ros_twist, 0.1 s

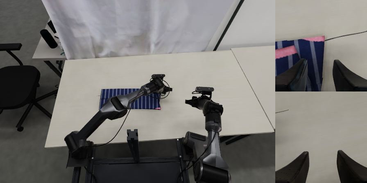R 204 -357 170, 59 -12 -80, -19 -98 0, 37. L 354 -172 50, 35 -18 -92, -20 -97 12, 37. Camera -175 -18 939, 51 0 -86, -4 -100 -2

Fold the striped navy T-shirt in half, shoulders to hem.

right_twist: {linear: {x: 0.000, y: 0.000, z: 0.000}, angular: {x: 0.00, y: 0.00, z: 0.00}}
right_gripper: {position: 0.038}
left_twist: {linear: {x: 0.003, y: 0.000, z: 0.001}, angular: {x: 0.00, y: 0.00, z: 0.00}}
left_gripper: {position: 0.038}
